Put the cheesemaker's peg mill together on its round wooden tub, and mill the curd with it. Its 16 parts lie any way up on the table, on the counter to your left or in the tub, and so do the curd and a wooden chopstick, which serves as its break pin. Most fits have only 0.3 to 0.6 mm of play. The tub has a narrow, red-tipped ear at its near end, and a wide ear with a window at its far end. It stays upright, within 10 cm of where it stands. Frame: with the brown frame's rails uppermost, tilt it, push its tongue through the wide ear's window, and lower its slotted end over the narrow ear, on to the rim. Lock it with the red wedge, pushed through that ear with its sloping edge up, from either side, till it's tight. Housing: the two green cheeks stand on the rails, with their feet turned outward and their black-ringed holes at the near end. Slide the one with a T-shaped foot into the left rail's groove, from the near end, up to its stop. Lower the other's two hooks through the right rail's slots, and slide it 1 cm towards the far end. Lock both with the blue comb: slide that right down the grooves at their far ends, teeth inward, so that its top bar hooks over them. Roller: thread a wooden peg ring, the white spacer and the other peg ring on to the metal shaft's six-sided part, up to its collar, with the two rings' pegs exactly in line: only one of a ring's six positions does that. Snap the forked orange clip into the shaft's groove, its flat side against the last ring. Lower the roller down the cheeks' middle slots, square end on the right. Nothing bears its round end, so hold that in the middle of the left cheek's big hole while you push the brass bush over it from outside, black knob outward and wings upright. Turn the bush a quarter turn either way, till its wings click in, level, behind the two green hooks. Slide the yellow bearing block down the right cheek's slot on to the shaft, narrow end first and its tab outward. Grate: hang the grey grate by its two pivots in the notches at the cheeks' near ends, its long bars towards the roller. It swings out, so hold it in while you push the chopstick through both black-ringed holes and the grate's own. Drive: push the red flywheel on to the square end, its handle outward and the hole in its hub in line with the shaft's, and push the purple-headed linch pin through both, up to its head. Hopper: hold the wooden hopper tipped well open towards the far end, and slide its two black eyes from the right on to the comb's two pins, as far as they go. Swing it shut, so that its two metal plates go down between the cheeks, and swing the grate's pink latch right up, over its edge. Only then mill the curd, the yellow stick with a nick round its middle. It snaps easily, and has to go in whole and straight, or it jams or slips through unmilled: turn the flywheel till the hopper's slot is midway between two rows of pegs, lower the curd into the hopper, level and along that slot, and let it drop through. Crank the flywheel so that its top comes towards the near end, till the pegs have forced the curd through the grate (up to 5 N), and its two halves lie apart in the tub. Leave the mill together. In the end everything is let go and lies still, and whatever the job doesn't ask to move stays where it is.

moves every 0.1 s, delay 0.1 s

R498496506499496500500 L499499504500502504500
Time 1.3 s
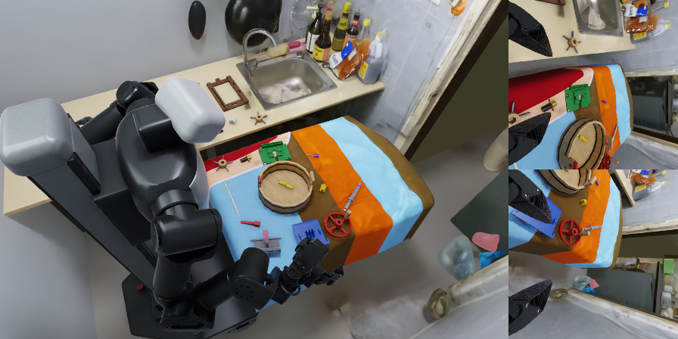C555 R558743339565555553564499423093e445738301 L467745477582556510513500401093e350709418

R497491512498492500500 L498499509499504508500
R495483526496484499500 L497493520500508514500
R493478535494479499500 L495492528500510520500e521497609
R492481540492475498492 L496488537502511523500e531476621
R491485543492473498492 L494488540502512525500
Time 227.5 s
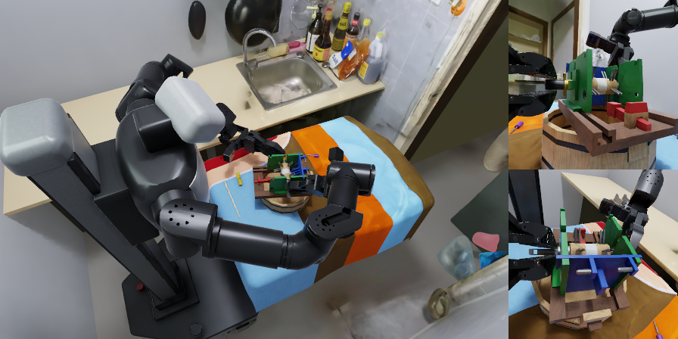C555 R528755405437569536575566505011e533676321 L527754444588499453501600499018e410697496

L500500496
L500500496
L499500496
L499500497
L499500497
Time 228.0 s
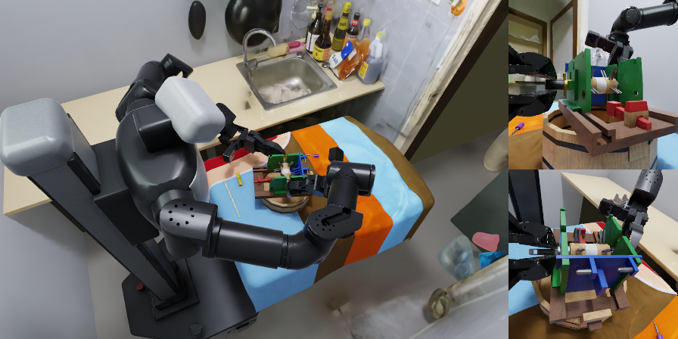C555 R528755405437569536575566505011e533676321 L527754443588499453501600500018e410697496

L500500498
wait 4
R500500499500500500514
R500500499500500500509
R500500499500500500507
hold
hold
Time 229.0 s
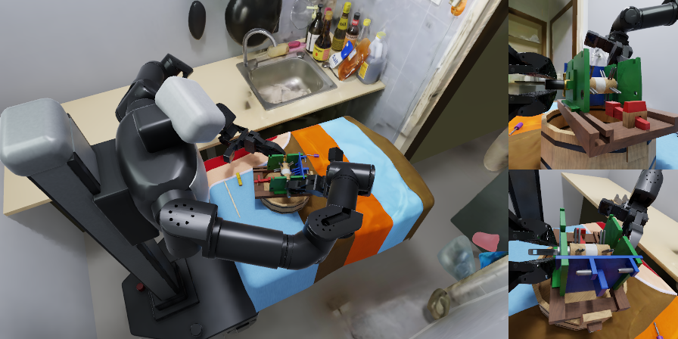C555 R527755405437569536575566505019e533676321 L527754443588499453501600500018e410697496

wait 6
L500500498
L500500496
L500500496
L500500497
L500500496
L500500497
hold
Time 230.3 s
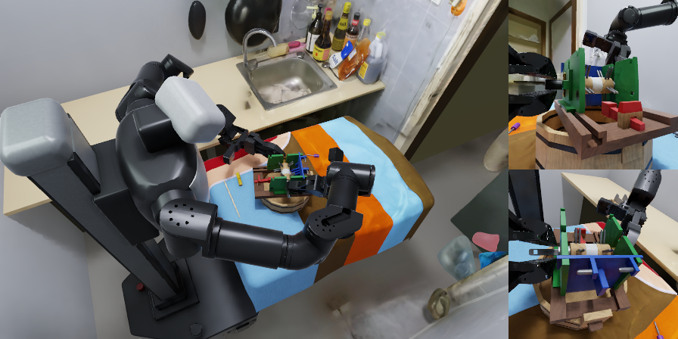C555 R527755405437569536575566505019e533676320 L527754441588500453501600500018e410697496

hold
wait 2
L500500499500500504490
L500501499499500509490
L500501499499500515490
L500501499499501519490
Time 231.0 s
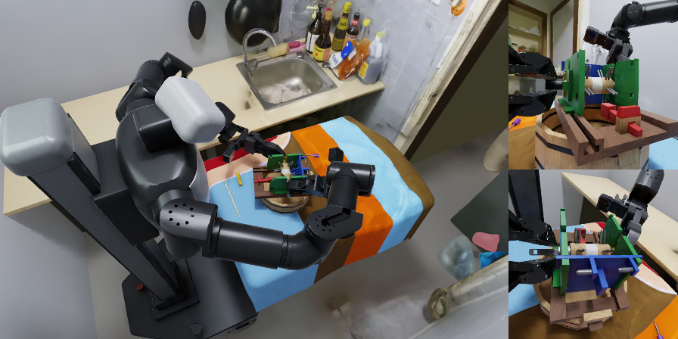C555 R527755405437569536575566505019e533676320 L527755441588507453492600499018e409695497

L500500499499501520490
L499500499499501520490
L499501499499500520490
L499500499499500519490
L499500499499501519490
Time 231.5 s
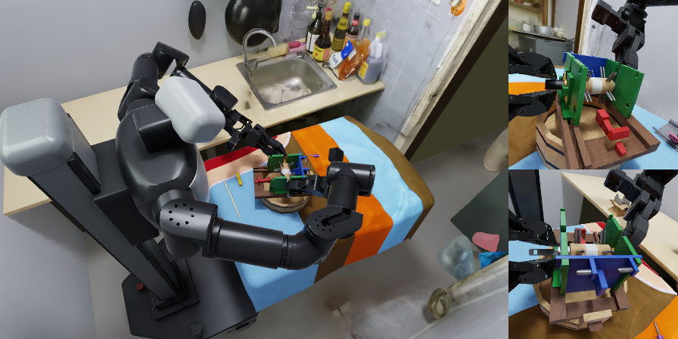C555 R527755405437569536575566505019e533676320 L527755441580536453457590497018e407687499

L499500499499501520490
L499500499499500520490
L500500499499500520490
L500500499499501519490
L500500499499501519490
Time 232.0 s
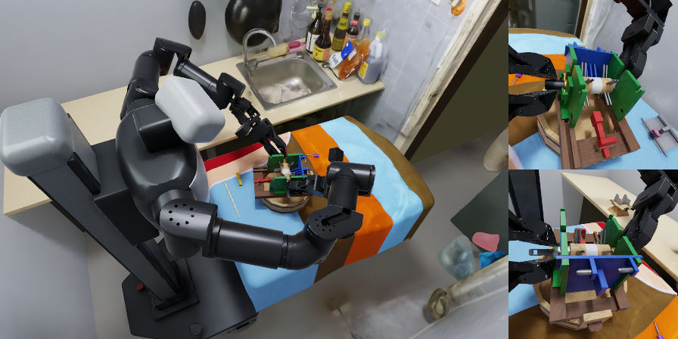C555 R527755405437569536575566505019e533676320 L527756441562562452428569495018e411684500

L499500499498500520490
L499500499498500520490
L500500499499501520490
L500500499499501520490
L499500499498500520490
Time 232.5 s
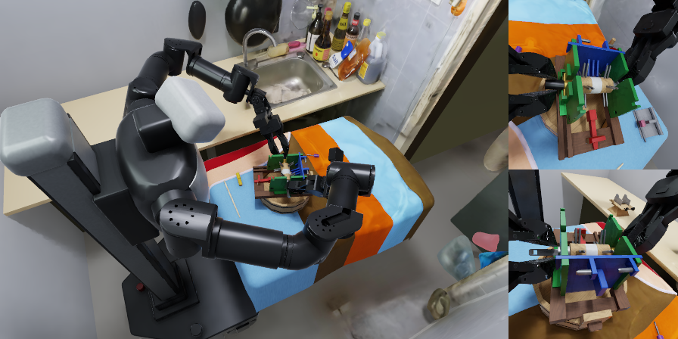C555 R527755405437569536575566505019e533676320 L526756441537578450408539494018e423684499

L499500499498500520490
L499500499498500520490e536493492
L499500499498500521490e537493490
L499500499499500517490
L500500499499500512490
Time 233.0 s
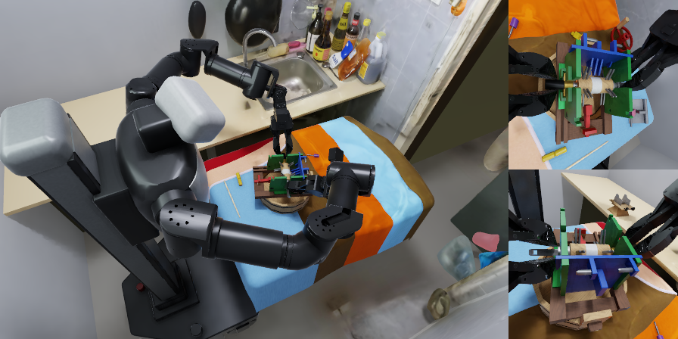C555 R527755405437569536575566505019e533676320 L526756441508585448400505493018e438682496

L500500499499500506490
hold
hold
hold
L500501499500500501514
L500501499500500501509
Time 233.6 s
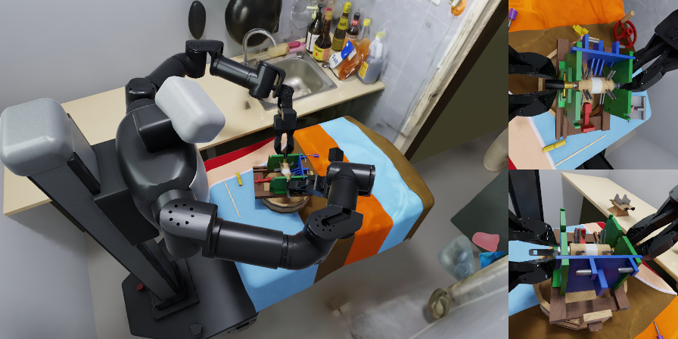C555 R527755405437569536575566505019e533676320 L526756441501585447400497494018e443682494

L500500499499500501507
L500499502
L501499503
L501499503
L501499503
L501500502
L501500502
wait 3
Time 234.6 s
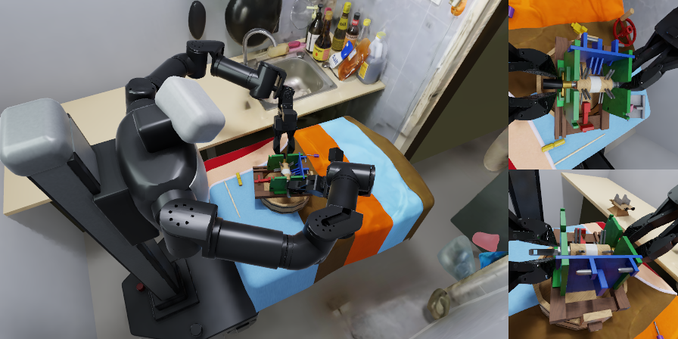C555 R527755405437569536575566505019e533676320 L525756440500585447400496494026e443682494

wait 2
R504496498 L500493504
R508491496 L500487508
R515484492500499499500 L501478514
R519480490 L501473517
R523471493501495492500 L503476520500497498500
R524465497503491485500 L504482520500494498500
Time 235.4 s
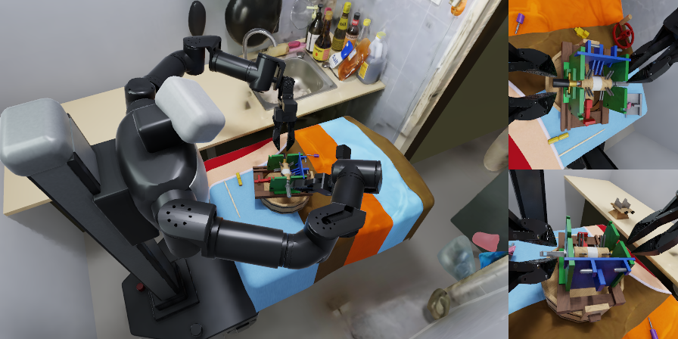C555 R533748402437570534576565507019e533671320 L525748446500584446400496494026e442679495

R522465503505486481507 L502491512500496499500
R522472503504485480507 L502496503
R522481505502483480518
R523486507502482479515
R522495509501480479517
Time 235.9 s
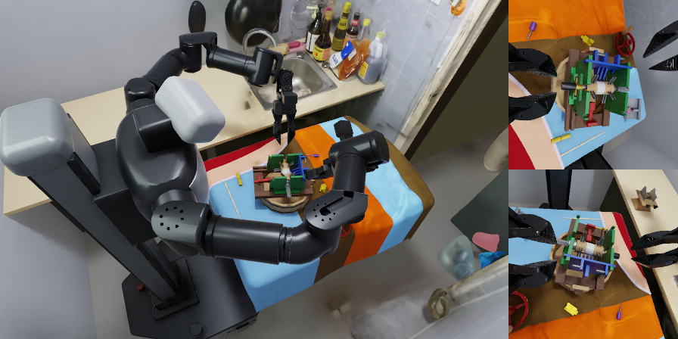C555 R546734403457587526588534532030e533659319 L526745450503584446401497489026e439678496

R522501510499479480510
R520510511498478482513
R520516512497478484509
R519525512496479487506
R518530513496479488500
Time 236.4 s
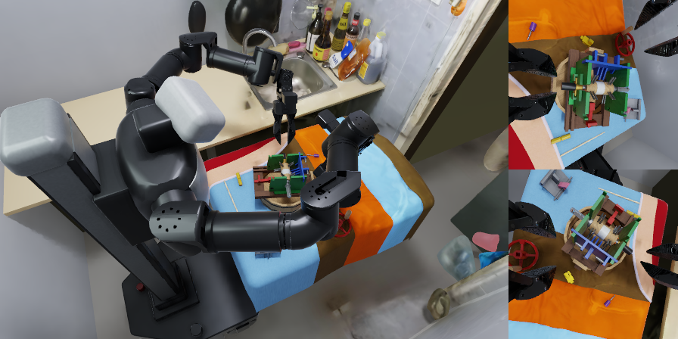C555 R557737410481597512575506565049e532655328 L526745450503584446401497489026e439678496

R517540513496478490500
R516546515496477491500
R513550514497480493500
R510549512497483495500
R507539508498489497500
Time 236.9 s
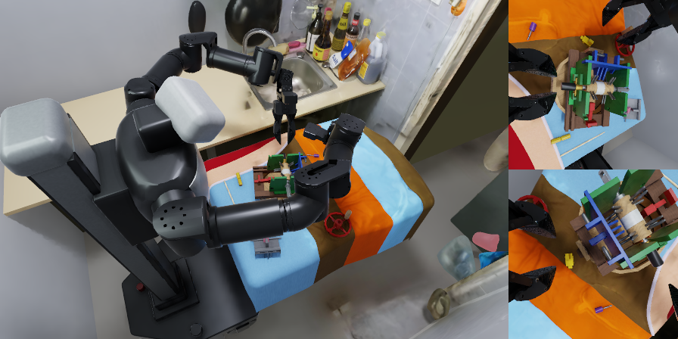C555 R566756418496600503544499590049e531664342 L526745450503584446401497489026e439678496

R504529506498493498500
R503515502499497499500
R500507500
R500502498
R500502498
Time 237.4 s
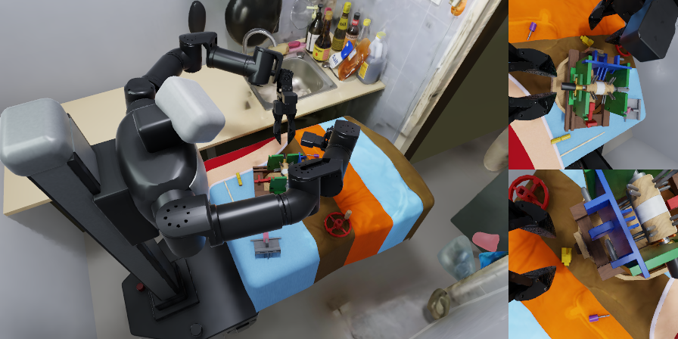C555 R567765420498600502536499593049e528672349 L526745450503584446401497489026e439678496

R499502499
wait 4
R500508499500500500494
R501515499500500500494
R501523498499499500490
R500526499499500500493
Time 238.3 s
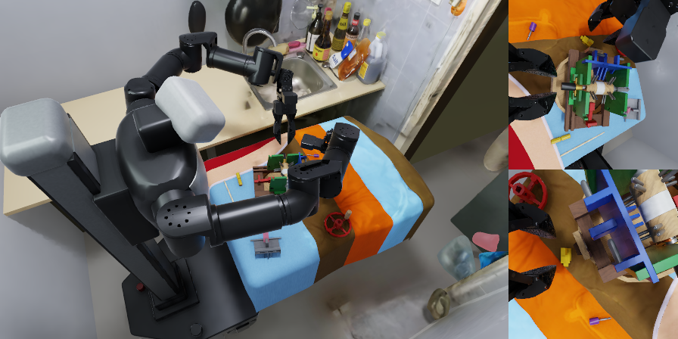C555 R568768420499600502536499593046e528673350 L526745450503584446401497489026e439678496

R499523499499500500495
R499519499
R500515499
R500514499
R500512500e496513501
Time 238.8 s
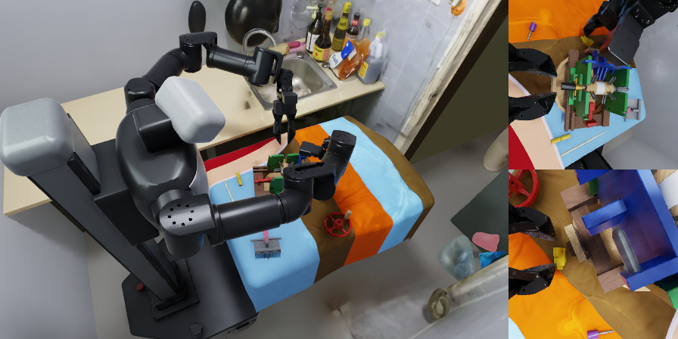C555 R568779420499600501535500594040e525680354 L526745450503584446401497489026e439678496

R499510500e497512500
R496506502
R499501501
R500500500500500500461
R500500500500500500461
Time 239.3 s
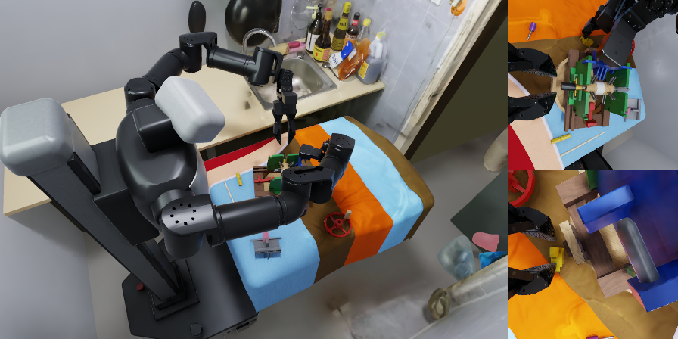C555 R568782420499600501535500594035e524684354 L526745450503584446401497489026e439678496

R499500500500500500471
R500500500500500500485
R500500500500500500485
R500500500500500500485
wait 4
R500494500 L498495498503497499500
R500489500 L496491495506494498500
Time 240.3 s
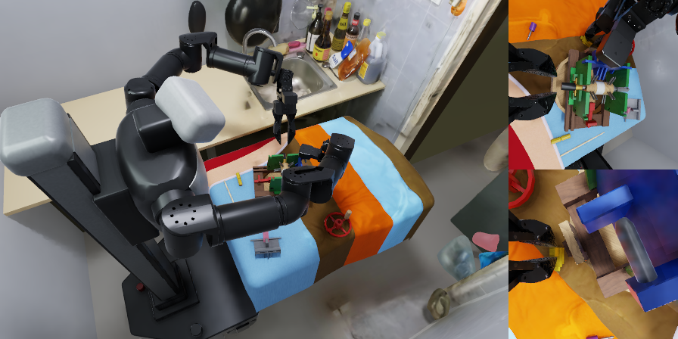C555 R568782420499600500535500594016e525683354 L526745449504585447401497488026e439677496

R501477501 L493485490511489495514
R501468501501501501490 L491483487514484493514
R500460502503505505490 L488482482515484493537
R500456501504509508490 L487486482516484493531
R500452500504513511490 L488489480517484492540
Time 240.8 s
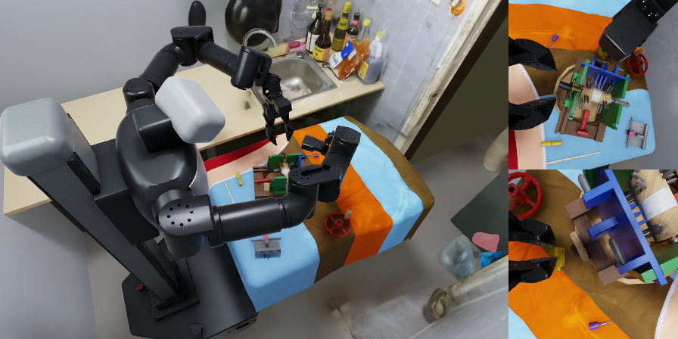C555 R567769419494600502540501592016e528677349 L523739445524593471408512463050e437672498

R498451500505515514490 L489492479517484492535
R498451500506517516490 L489496477515485493525
R498452499506519517490 L490496485519480492513e548444470
R496455499507519518490 L485499485523476491505e551431462
R495458499507519519490 L481500485527471490500e556427451
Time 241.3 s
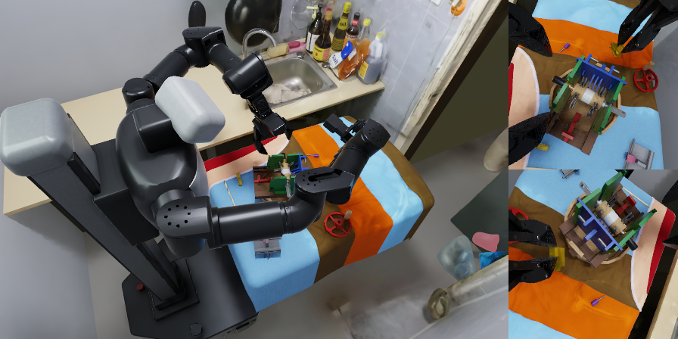C555 R564746418468593516564509576016e530670343 L520739436537593492418528450092e450668491

R494462497506519519490 L480499496528468491500e553433449
R492463498506518519490 L480500511529466493500e548439448
R491465497506517519490 L483499526528469495500e536448456
R490467497507517519490 L487498534524476497500e523459467
R489471497506518520490 L493498529516487499500e510473480
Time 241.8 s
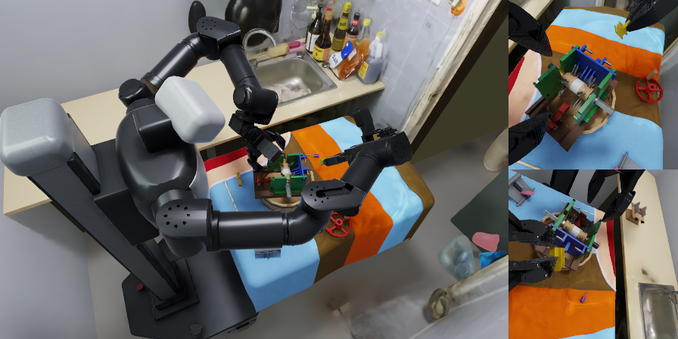C555 R560727417447575539580529553016e533668333 L516740427543588519435545439093e463652480

R489474496506518521490 L499500513505497500500
R487477496505517520490 L501501503
R487479495505516520490 L500501502
R486481495505516521490 Le500492497
R486485494505517521490 Le500491496
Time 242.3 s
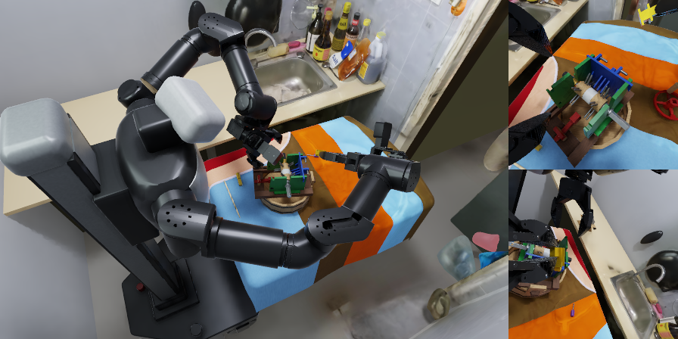C555 R554715415440549564578555531016e533670318 L515740432542586529439551439093e466646476

R485488493504516521490e494511463
R484490493504516522490e492513463
R484496492502516521490
R482499491502516522490
R480500492503516522490
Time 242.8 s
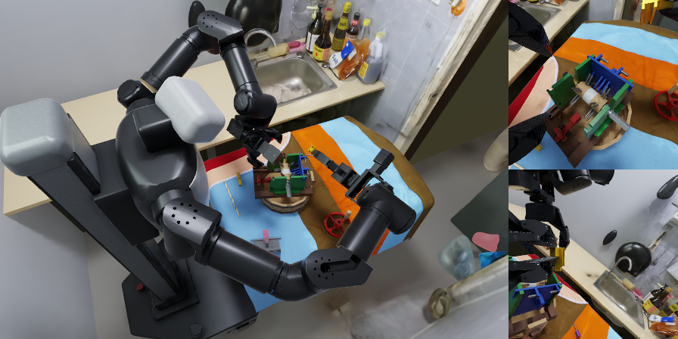C555 R546709412450522584558580513016e529677299 L515740432542586529439551439093e465644475

R480505491502517522490
R479510490501517522490
R477513490501516522490 Le500494497
R475521490500515521490 Le500494497
R473527490499515521490
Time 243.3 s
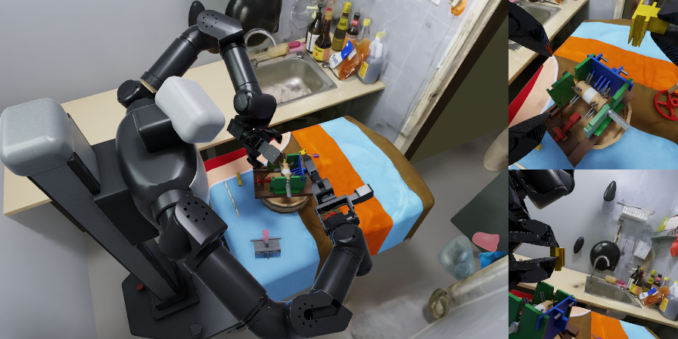C555 R538712409474504596526597503016e517685278 L515740432542586529439550439093e465643475

R474530491499513518490
R476530492499511516490
R485525495500507510490
R490521497500502505490
R498516499
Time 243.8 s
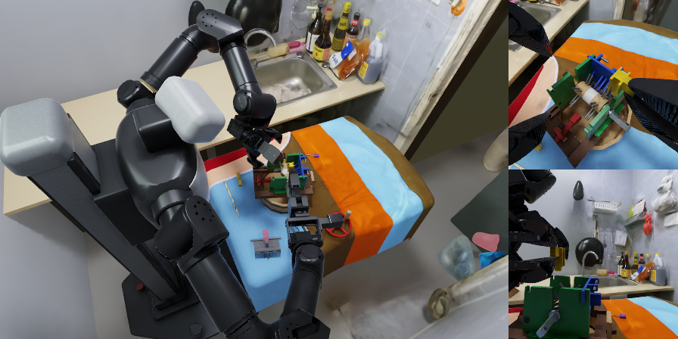C555 R529724405492500600502600500016e507687268 L515740432542586529439551439093e465643474

R500516500
R501510500
R500504500
hold
hold
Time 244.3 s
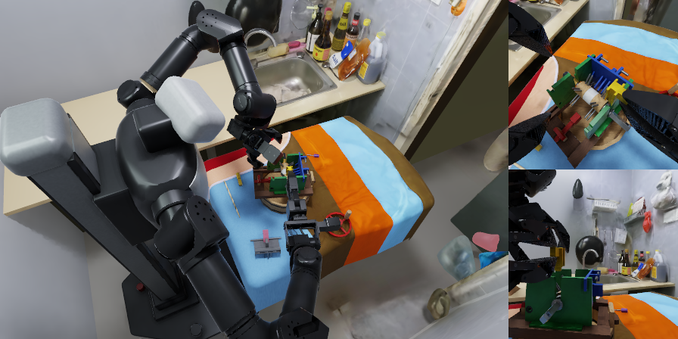C555 R528729405492500600501600500016e507689269 L515740432542586529439551439093e465643474

R501504500500503500490
R501507500500505500490
R497508499500504501490
R497507499
R498506499
R500505500
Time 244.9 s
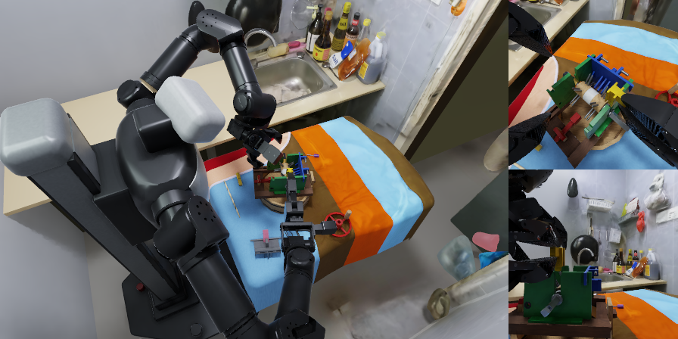C555 R528732405498500600501600500016e506690269 L515740432542586529439551439093e465643474

R501504500
R501504500
R500504500
R500504500
R500504500
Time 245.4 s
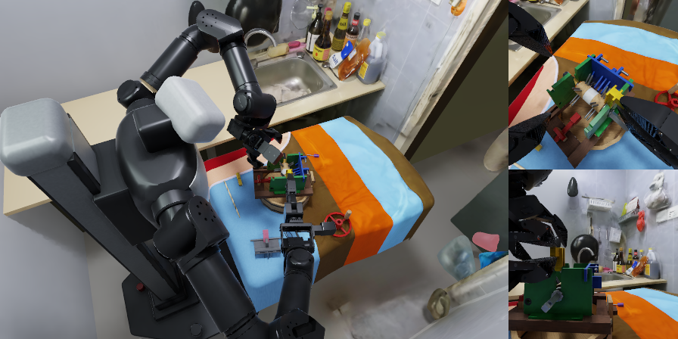C555 R528733405498500600501600500016e506691269 L515740432542586529439551439093e465643474

R501505500
R501505500
R500504499
R500504499
R500505500
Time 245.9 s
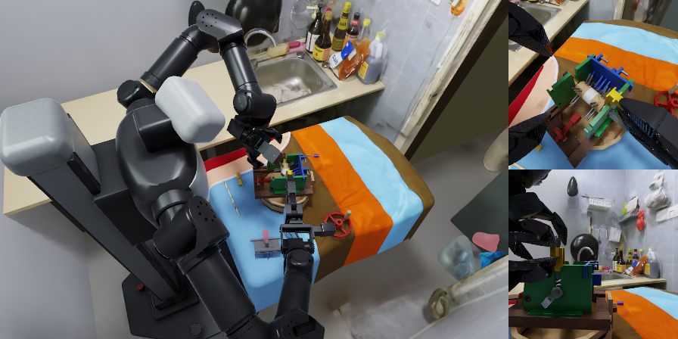C555 R528735405498500600501600500016e506692270 L515740432542586529439551439093e465643474

R500505500
R500505500
R500506500
R500507499
R500507499
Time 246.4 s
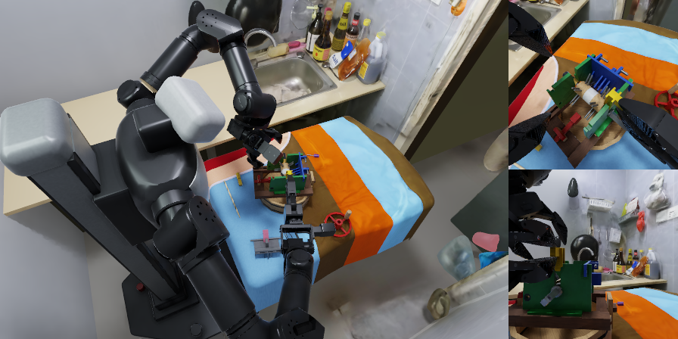C555 R528735405498499600501600501016e507692270 L515740432542586529439551439093e465643474

R500507499
R500507499
R500506499
R500506499
R500506499
R500506499
R500506499
R500506499
R500506499
R500506499
R500506499
R500505499
R500505499
R500503499
R500500499
R500497499
R500495500
R500493501
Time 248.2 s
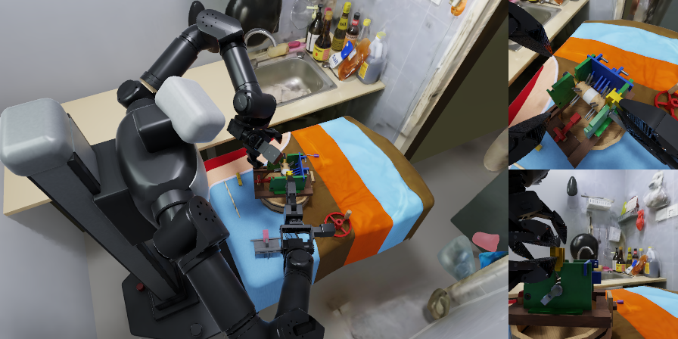C555 R528736405498500600500600500016e506692270 L515740432542586529439551439093e465643474

R500490501
R500488501
R500486502
R500484503503499499490
R500482503504499499490
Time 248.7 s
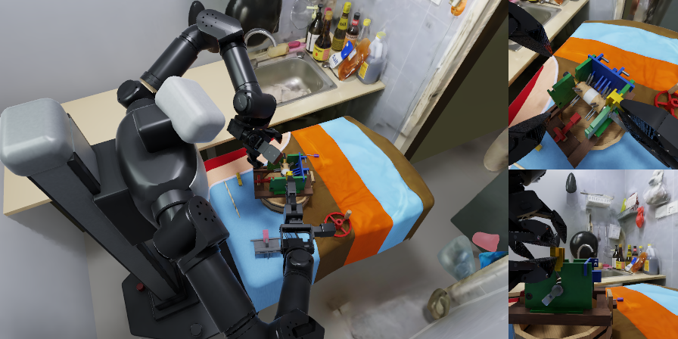C555 R528735405498502600500600498016e506691269 L515740432542586529439551439093e465643474

R500488502
R501494501
R501495501
R501495501
R501496500
R502496500
R502496501
R501496501
R502496501
R502496501
R501496501
R501496500
R501496500
R503496500500501499490
R504496499500502499490
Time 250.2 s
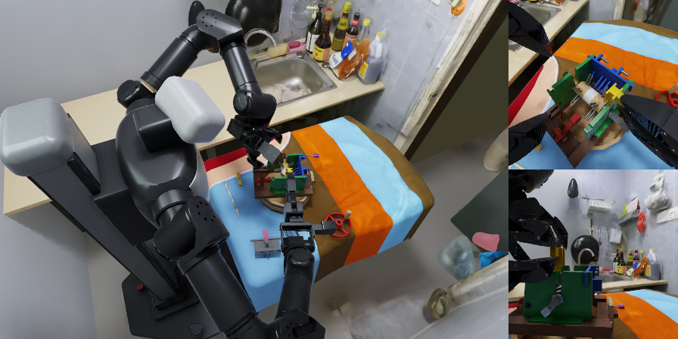C555 R528732405497499600500600501016e506690269 L515740432542586529439551439093e465643474

R502496499
R500497499
R499498500
R500498501
R500498502
R501498502
R501498501
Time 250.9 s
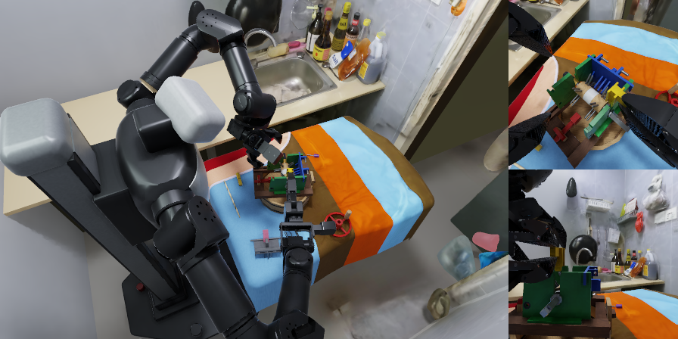C555 R528731405499500600501600500016e506690268 L515740432542586529439551439093e465643474

R502499500
R501499499
R501498499
R499498500
hold
R499499501
hold
R501499501
R501499501
R501501501
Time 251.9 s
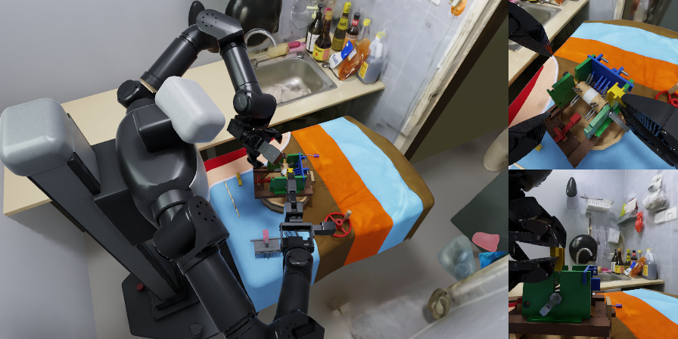C555 R529732405499500600501600500016e506690268 L515740432542586529439551439093e465643474

R501503500
R500504500
R500505500
R501505500
R501505500
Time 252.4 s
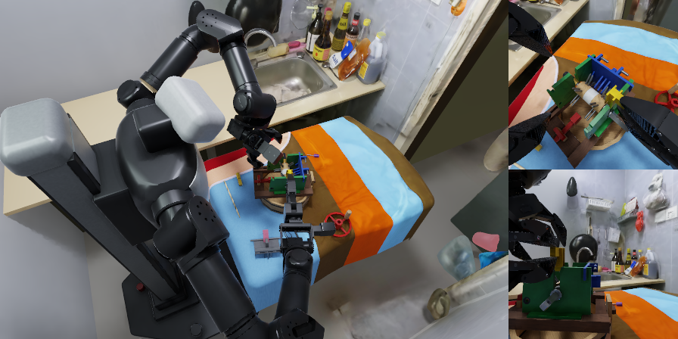C555 R528734405499500600501600500016e506691269 L515740432542586529439551439093e465643474

R502503500
R502503500
R502503500
R502503499
R502503499
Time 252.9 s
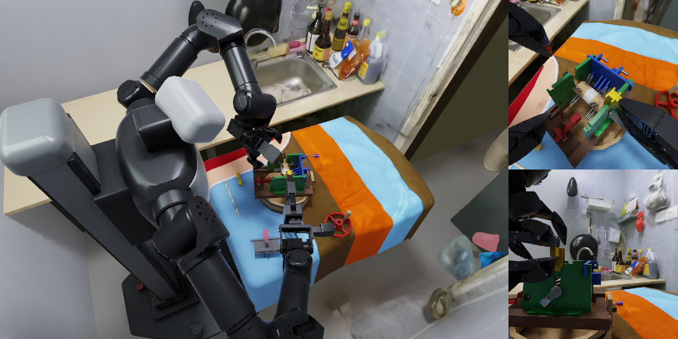C555 R528735405499499600501600501016e506692270 L515740432542586529439551439093e465643474

R502503499
R502503499
R502502499
R502502499
R501502499
R501502499
R502502499
R502502499
R501502499
R501502499
R502502499
R502502499
R501499499
R501497500
R501494500
R501492500
R501490501
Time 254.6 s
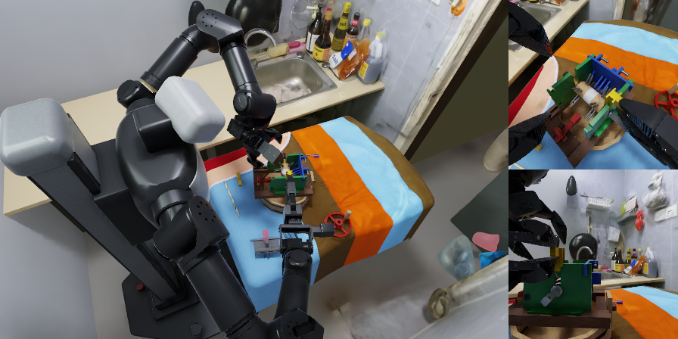C555 R528735405499500600501600500016e506692269 L515740432542586529439551439093e465643474

R501488502
R501486502
R501483502503500499490
R501481503503499499490
R502484503
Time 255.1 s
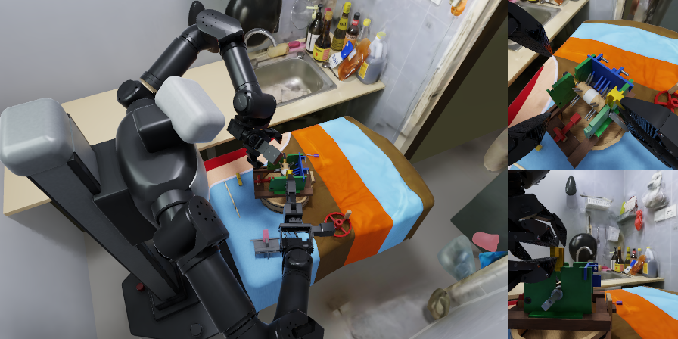C555 R528733405499500600501600500016e506690268 L515740432542586529439551439093e465643474

R502491501
R500493501
R500495501
R500495501
R501495501
R501495501
R500495501
R500495501
R501496501
R501496501
R501496501
R500495501
R500495501
R500497500501501500490
R501499499
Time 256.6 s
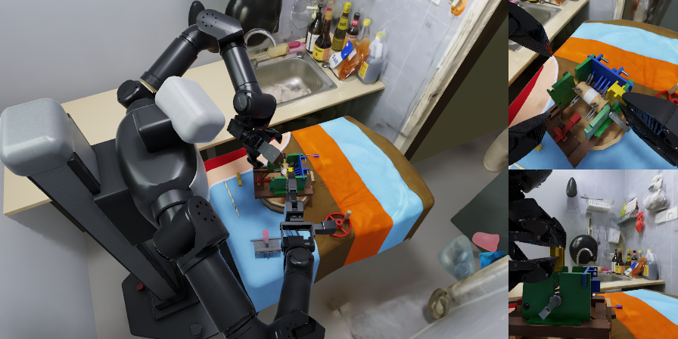C555 R529731405499500600501600500016e506690268 L515740432542586529439551439093e465643474

R499499499
R498499499
R498498500
R498498501
R499497502
